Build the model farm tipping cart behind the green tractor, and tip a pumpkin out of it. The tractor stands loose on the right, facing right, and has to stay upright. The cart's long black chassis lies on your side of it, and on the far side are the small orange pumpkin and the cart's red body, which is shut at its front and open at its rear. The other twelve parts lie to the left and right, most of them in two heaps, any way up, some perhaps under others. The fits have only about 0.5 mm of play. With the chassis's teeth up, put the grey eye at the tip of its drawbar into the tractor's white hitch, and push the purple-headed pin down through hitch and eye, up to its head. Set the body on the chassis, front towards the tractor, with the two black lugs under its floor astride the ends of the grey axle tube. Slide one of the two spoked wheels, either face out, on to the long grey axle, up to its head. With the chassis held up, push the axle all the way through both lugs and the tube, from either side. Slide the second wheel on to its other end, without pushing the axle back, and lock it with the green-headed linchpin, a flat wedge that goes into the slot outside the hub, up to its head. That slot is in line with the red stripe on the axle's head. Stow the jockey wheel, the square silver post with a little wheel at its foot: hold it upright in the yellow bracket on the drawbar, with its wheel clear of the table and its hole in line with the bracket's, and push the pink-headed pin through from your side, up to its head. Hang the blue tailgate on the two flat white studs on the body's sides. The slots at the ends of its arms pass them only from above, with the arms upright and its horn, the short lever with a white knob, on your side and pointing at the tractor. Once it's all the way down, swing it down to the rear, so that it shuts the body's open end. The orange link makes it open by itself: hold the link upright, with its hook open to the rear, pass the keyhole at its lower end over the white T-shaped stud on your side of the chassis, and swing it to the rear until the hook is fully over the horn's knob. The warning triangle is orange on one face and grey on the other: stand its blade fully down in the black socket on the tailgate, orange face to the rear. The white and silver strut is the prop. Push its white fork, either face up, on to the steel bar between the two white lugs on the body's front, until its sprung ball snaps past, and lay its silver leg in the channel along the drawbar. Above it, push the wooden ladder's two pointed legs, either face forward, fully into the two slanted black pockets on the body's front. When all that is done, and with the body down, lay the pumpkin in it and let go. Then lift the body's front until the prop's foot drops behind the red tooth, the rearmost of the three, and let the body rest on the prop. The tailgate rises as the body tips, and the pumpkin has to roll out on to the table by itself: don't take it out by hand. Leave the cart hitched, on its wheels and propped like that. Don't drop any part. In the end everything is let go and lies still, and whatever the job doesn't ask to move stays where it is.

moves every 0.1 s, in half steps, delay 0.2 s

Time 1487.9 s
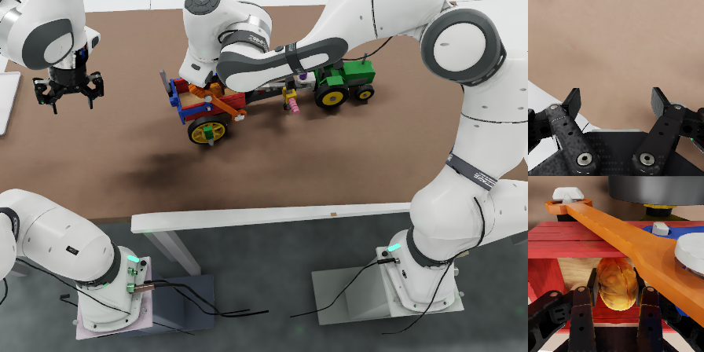C563 R467701418495598517404500471040e584611372 L382683389468594489583534544078e377592282

R502498500502500500514
R502498500502500500509
hold
hold
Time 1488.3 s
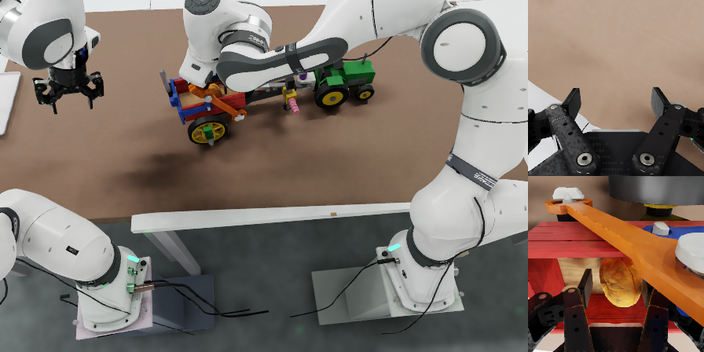C563 R467701418495598517404500471053e584611372 L382683389468594489583534544078e377592282

hold
hold
hold
hold
hold
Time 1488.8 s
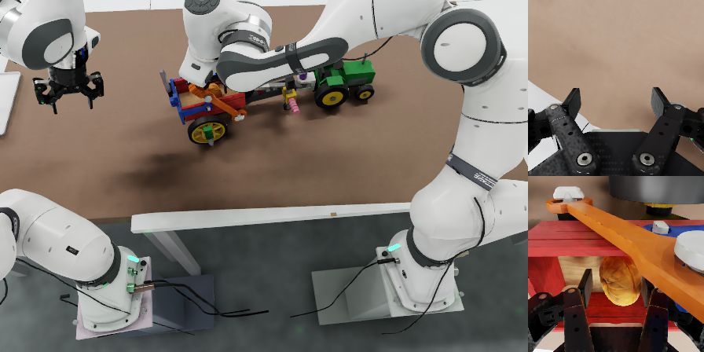C563 R467701418495598518404500471053e584611372 L382683389468594489583534544078e377592282

R502504498
R502504500
hold
hold
R498494502
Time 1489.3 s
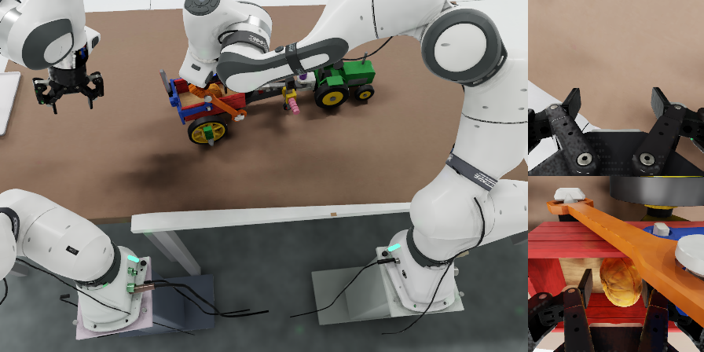C563 R468701418495598518404501470053e584611372 L382683389468594489583534544078e377592282

R498488500
R500472500
R500458498
R500440496
R501426492
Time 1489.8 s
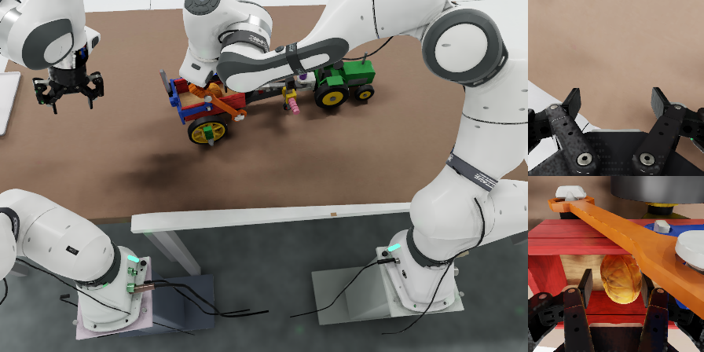C563 R468699419495598519404501471053e584610371 L382683389468594489583534544078e377592282

R504414494
R506410494
R516406501494502498500
R524406506494506498500
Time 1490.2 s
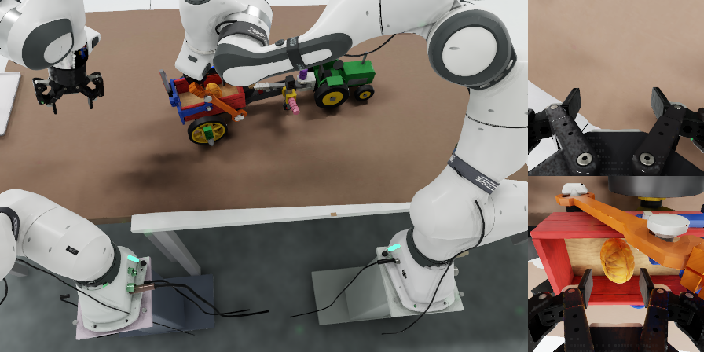C563 R467691418495598521404501471053e584607368 L382683389468594489583534544078e377592282

R541410515494512496500 L506490502502496500460
R555414524494516494500 L510478505504492500460
R557426524495516492500 L514472507504490500460
R572420531495522492500 L531442512508476499462
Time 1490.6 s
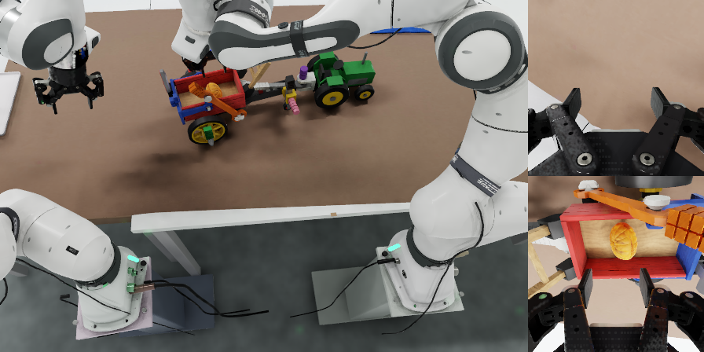C563 R470678419497598521403502475053e585603364 L382683389468594489583534544069e377592282

R584412533495528490500 L549416517512464499477
R596404538495534490500 L579400525514452495488
R602398539497538492500 L600394533514448493500
R594414534496536494500 L608420537512450493500
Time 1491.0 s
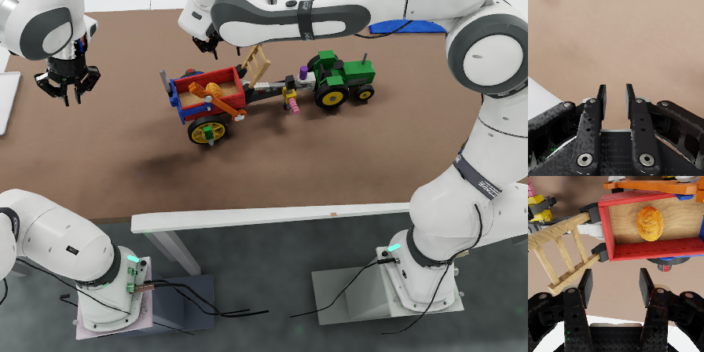C563 R482666425506598521401508488053e588600360 L386674392467594492577531555024e379592283

R586432530496534496500 L610444539508454495500
R581450525496532496500 L606466539504456494500
R581466525496532498500 L606482537504458494500
R583478525496532498500 L608488537505458492500
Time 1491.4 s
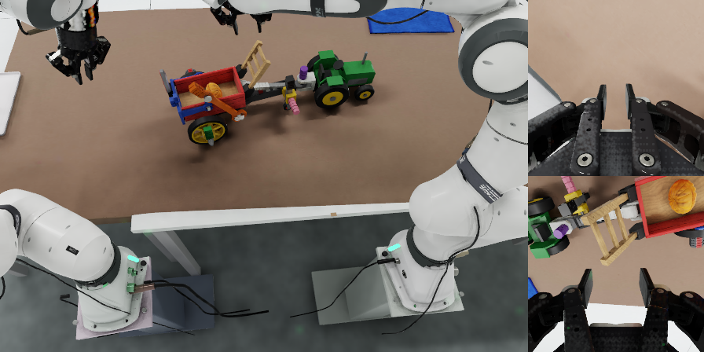C563 R494655429512597521401512502053e590597356 L398663397470595495566525571024e382590287

R587484526496532498500 L610490535505458492500
R567490516496524498500 L583490521503468492500
R569496515498526496500 L585492524503470492500
R575500513498528496500 L591492524505466490500
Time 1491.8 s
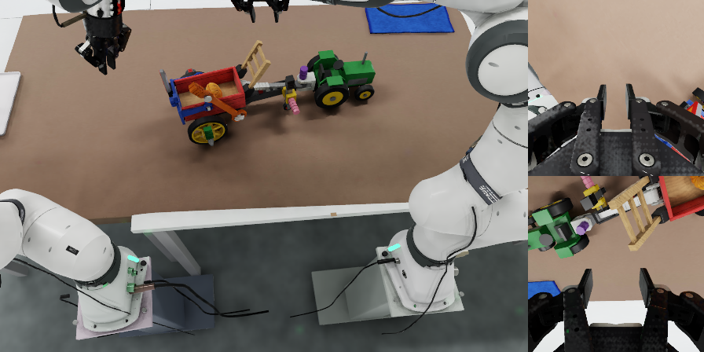C563 R504651434516597520402512516053e592595354 L410662404471595494553521582024e389588296

R587500516500532496500 L602490527507462490500
R571500511498524498500 L585492520505470492500
R575498511500526498500 L591494524505470492500
R577498511502528498500 L595494526505468490500
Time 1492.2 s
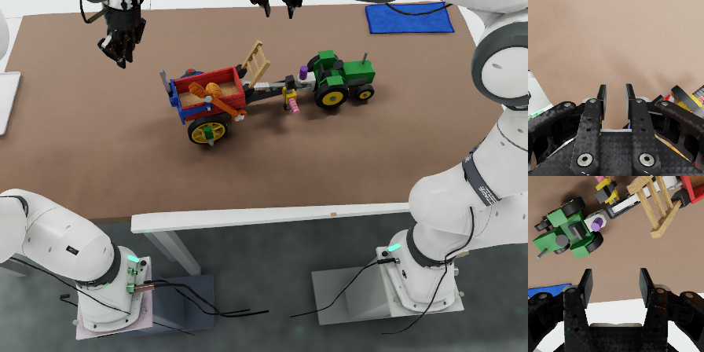C563 R513650437519597518405513528053e594594351 L420662408473596494541518589024e393587302

R585498514502532498500 L606492531507464490500
R565500512502526500500 L587492524505472490500
R567498512504526500500 L591494526505470490500
R569498513504528502500 L596494528505466490500
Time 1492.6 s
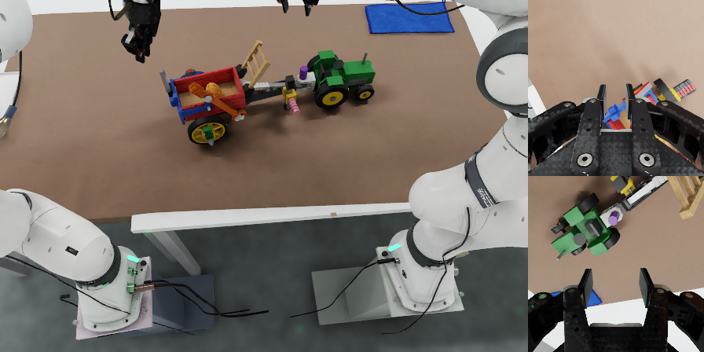C563 R524650439522596515409514540053e596591347 L430662413474596494530514594024e397587309

R581496513504532502500 L606492533507462490500
R565496510504524500500 L589492524505470490500
R570494509504526500500 L593494524503470490500
R570492505504528502500 L597496526503468490500
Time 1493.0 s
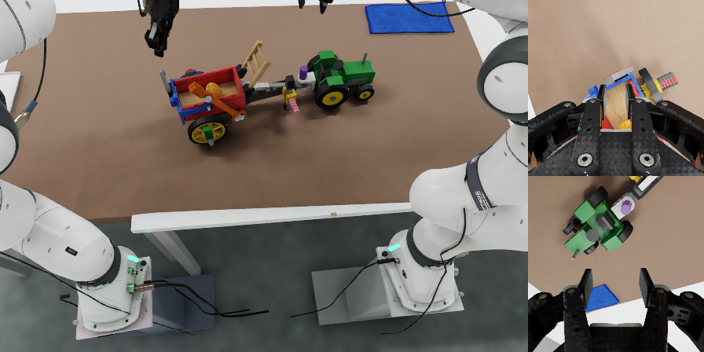C563 R535649442523596514416513553053e596589341 L442662419476597495516509598024e402588316

R580492505504532502500 L606496529505462490500
R562492506504524502500 L587494520503470492500
R564492504506526502500 L591502522503470492500
R566492500506528502500 L593508522503466492500
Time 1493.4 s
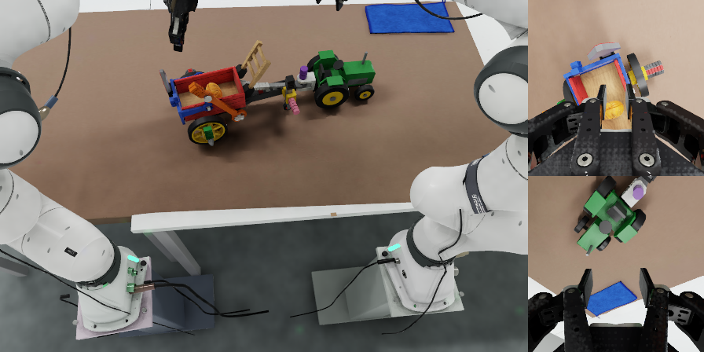C563 R545648443524596512424511564053e595588336 L452663424478597496503505600024e407589323

R576490501506532504500 L601512525505462490500
R588488500506536504500 L604526527505462490500
R594486498506540506500 L604538527505462490500
R580488497506534504500 L591538522503466490500
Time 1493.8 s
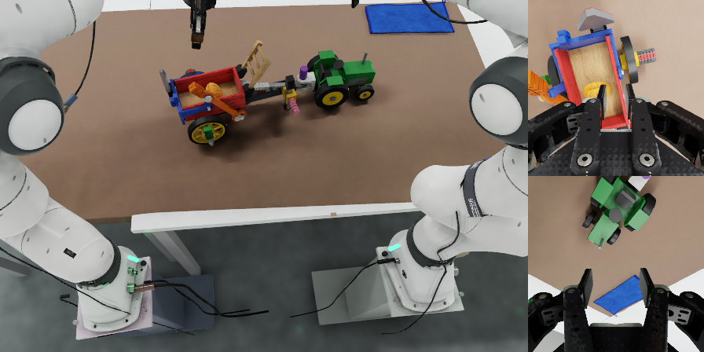C563 R555646444524597511434508574053e594587330 L462666428479598496489501599024e412592330

R580488495506536506500 L575542517503470490500
R581490491508538507500 L563544510503476490500
R565494490506530506500 L550530503501480490500
R571494489505532508500e494500468 L538526496501484492500
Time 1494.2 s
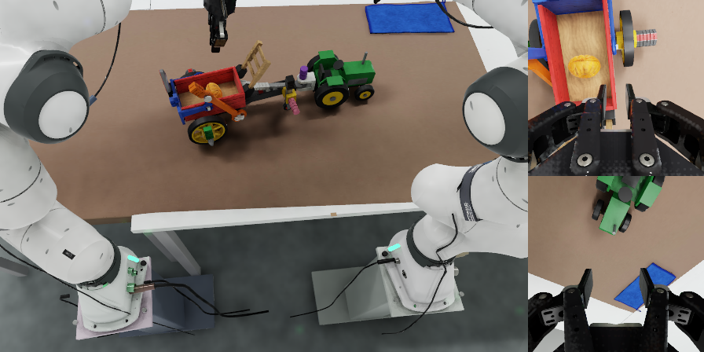C563 R566643444522597509446504584053e592587325 L470674432480598496478499598024e416595336

R573494485505536510500e494500468 L533524492499488492500
R555500488503528508500 L529514490499490492500
R557504484503532510500 L527516486499492492500
R559506482505534512500 L523516483499492492500
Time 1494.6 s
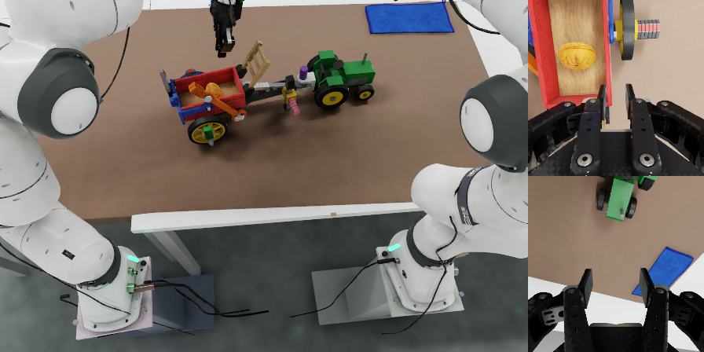C563 R579640444520597509462499592053e591587320 L473680434481598496474499597024e418597338

R568516476505540514500 L523516483501492492500
R580522473507544516500 L521516481499492492500
R578544471507544516500 L519508481499492492500
R574562471505542516500 L519502479498490494500
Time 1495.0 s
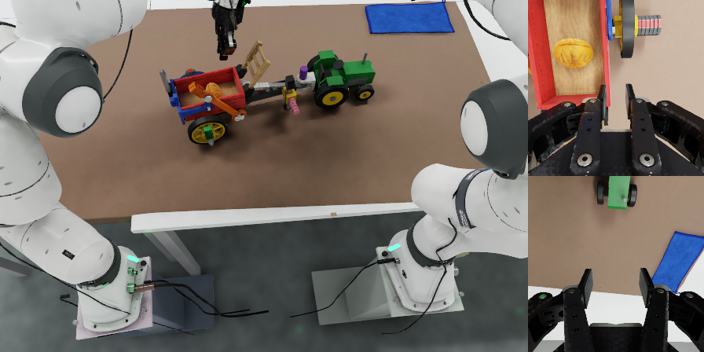C563 R591639441514598510482493598053e590587316 L474684434481598496474499597024e419598339

R554564473503532512500 L519496481501490492500
R546574473503530512500 L519494481501492492500
R542580473503530512500 L519494481501492492500
R538578472503530512500 L517494479498492494500
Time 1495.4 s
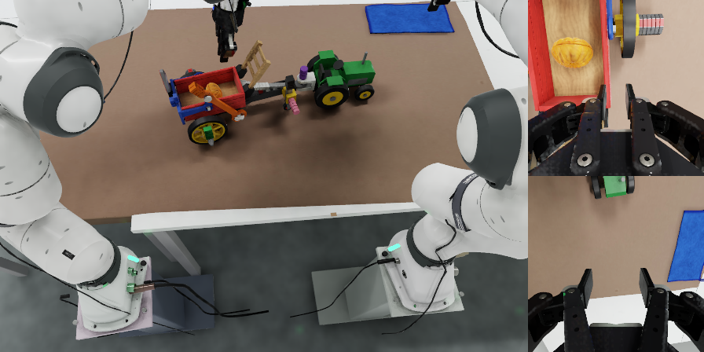C563 R602645439508599511502488599053e588587311 L474684434481598496474499596024e419598340

R542584471503530514500 L513494481498494494500
R542588469503530514500 L507492486
R538584470503530514500 L499492490
R536590468501528514500e499502484 L494492494
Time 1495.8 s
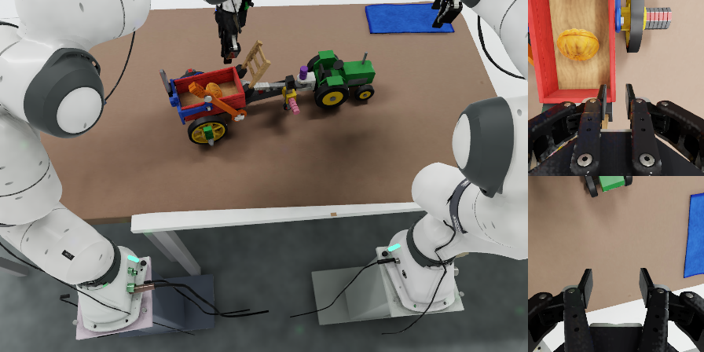C563 R608654436503599514516486598053e587588308 L476685433484599495471500596024e419598339

R532592470501528514500e501502486 L494494496
R522582473501522514500 L496498498
R507578478499516512500
R497570484499512508500
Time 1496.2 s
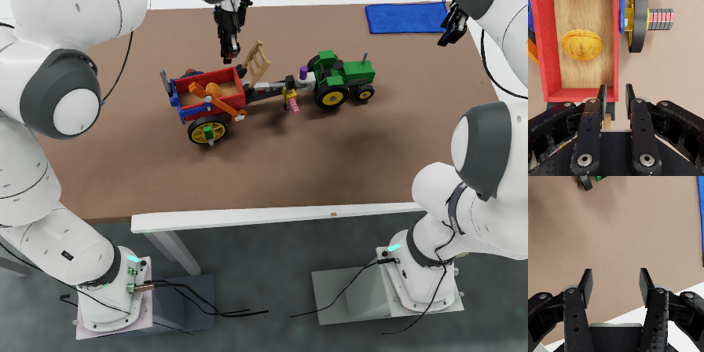C563 R616665433499599516531485594053e586588306 L476684432485599495470500595024e419597338

R489560487498508506500
R483554491498504504500
R480548493
R478544497
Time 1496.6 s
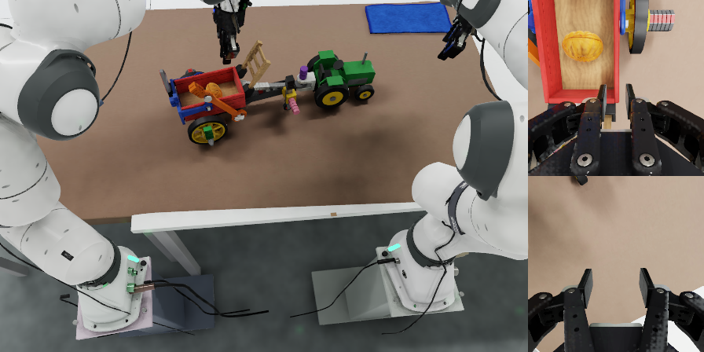C563 R620675430496598518539485591053e587588305 L476684432485599495470500595024e418597338

R476534498
R474532498
R474532500496496504500
R474534502496496504500
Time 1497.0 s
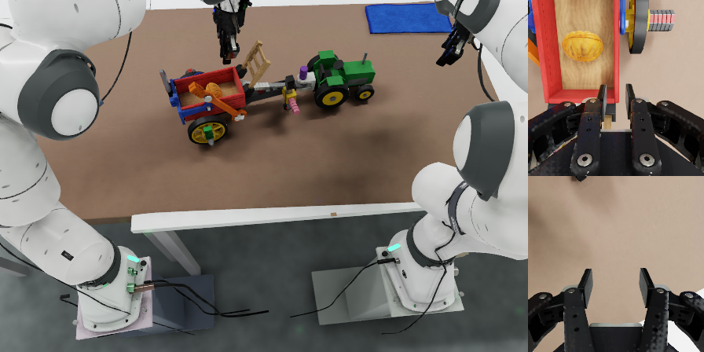C563 R620678430496598519540484590053e587588305 L476684432485599495470500595024e418597338

R474536502496496504500
R474538502496496504500
R474534504494496504500
R472528504494494502500
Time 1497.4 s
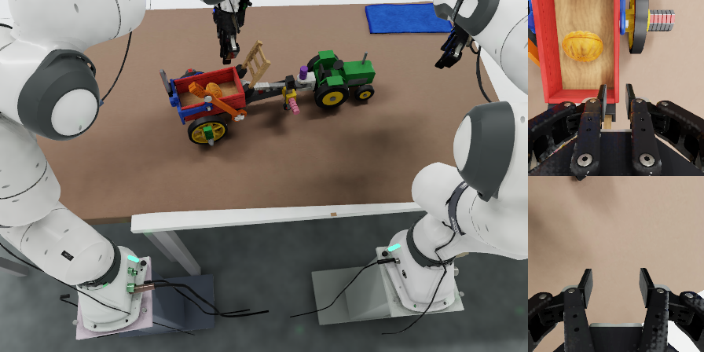C563 R620680429496598519541484590053e587588305 L476684432485599495470500595024e418597338

R472524506494494502500
R471522508494494502500
R474522506494494504500
R474522506494494504500
R478520507496496504500
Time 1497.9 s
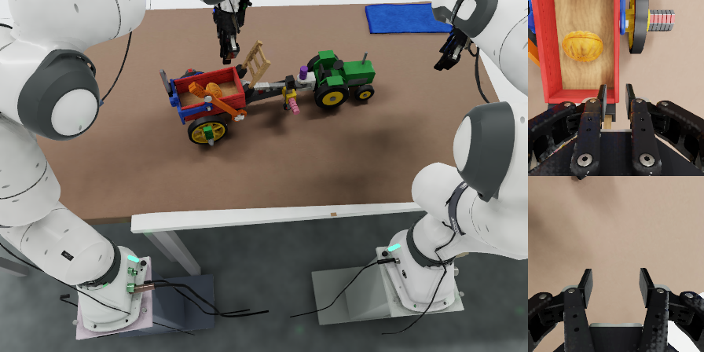C563 R620681429496598519541484590053e587588305 L476684432485599495470500595024e418597338

R484516507
R491510507
R498502506
R500498506
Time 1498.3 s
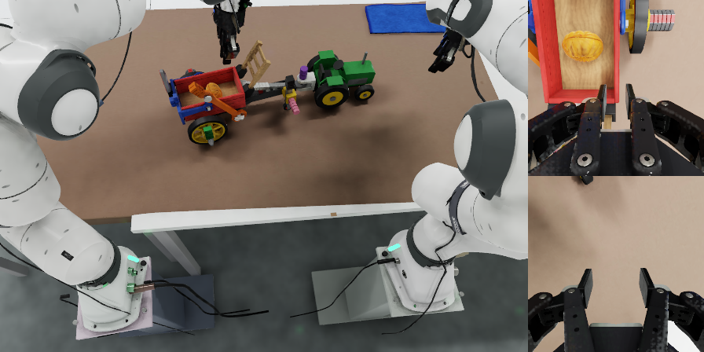C563 R617684429495598517539487591053e587588306 L476684432485599495470500596024e418597338

R500494506
R502492504
R500492504
R502496502
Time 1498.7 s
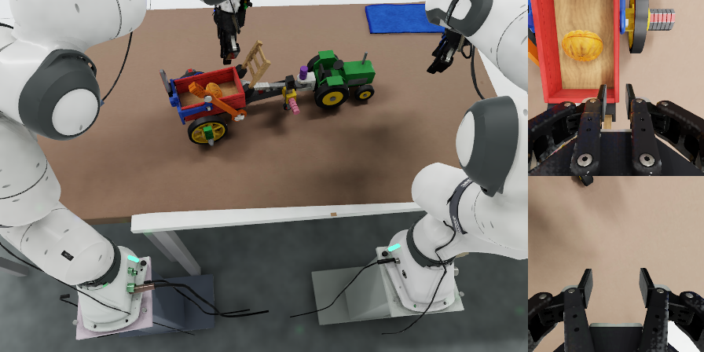C563 R617684430494598517539487591053e588588307 L476684432485599495471500596024e419597338

hold
hold
hold
hold
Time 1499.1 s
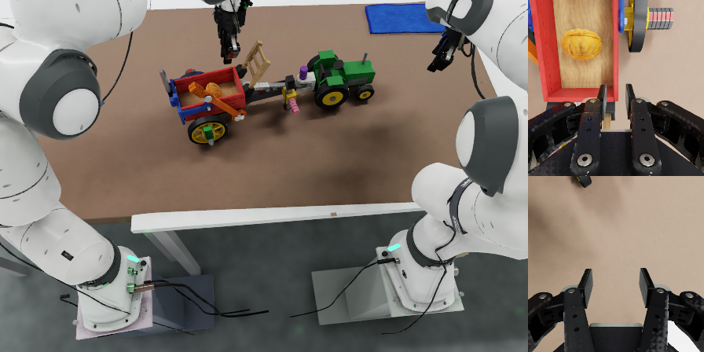C563 R617684430494598517539486591053e588588307 L476684432485599495471500596024e419597338

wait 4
L498502498
L498508498
L498518498
L496528498
L496536498
L496542498
L496534498
L494532496
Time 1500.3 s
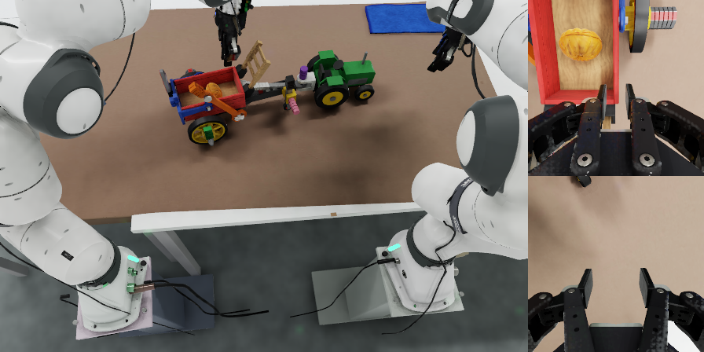C563 R617684430494598517539486591053e588588307 L476687432484599494471501596024e419598339

L492528495
L490526495
L490522495
L490522495
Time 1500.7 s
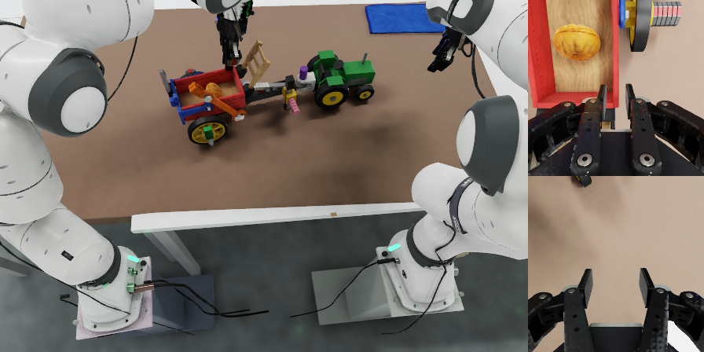C563 R617684430494598517539486591053e588588307 L477691432484599494471501596024e420598340

L490522495
L490520497
L490520497
L490520497
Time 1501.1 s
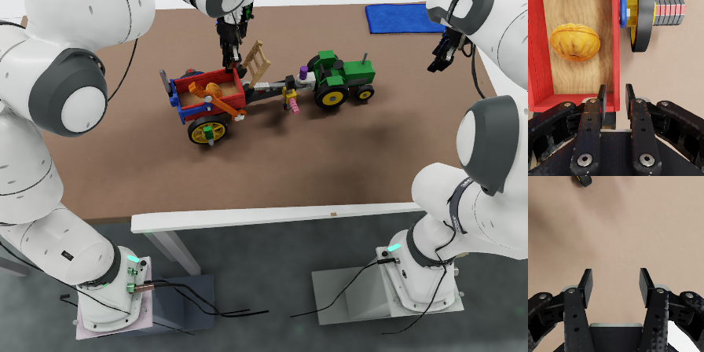C563 R617684430494598517539486591053e588588307 L476693432484599494471501596024e420599340

L492516497
L492514497
L492510497
L492508497
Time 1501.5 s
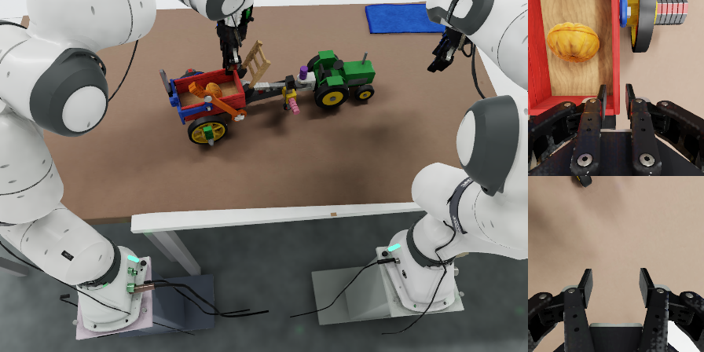C563 R617684430494598517539486591053e588588307 L476695432484599494471502596024e420599341

L492508497
L492506497
L490506495
L490502495
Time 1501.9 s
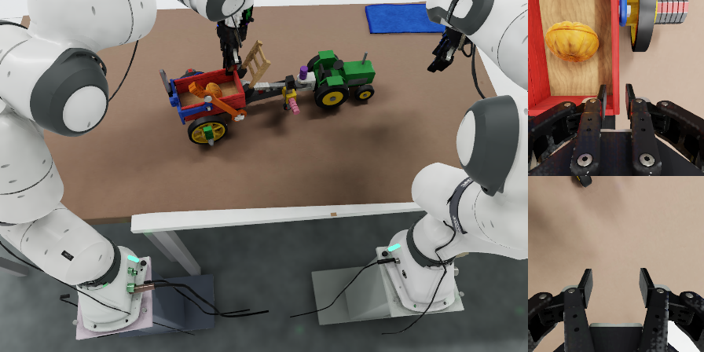C563 R617684430494598517539486591053e588588307 L476695432484599494471501596024e420599341

L492496495
L494492494
L496490494
L496490496
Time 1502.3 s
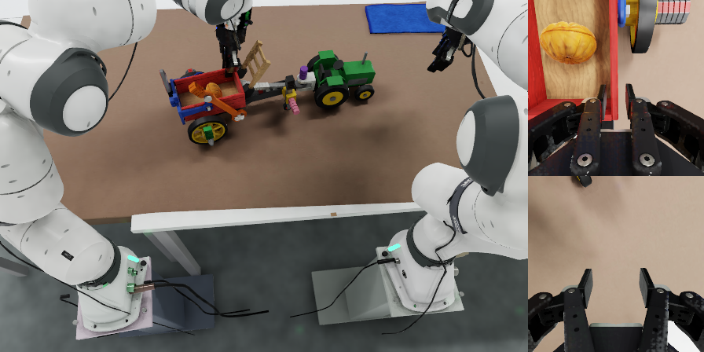C563 R617684430494598517539486591053e588588307 L476697432485599494471501596024e420599340

L498494498
hold
hold
L500504500
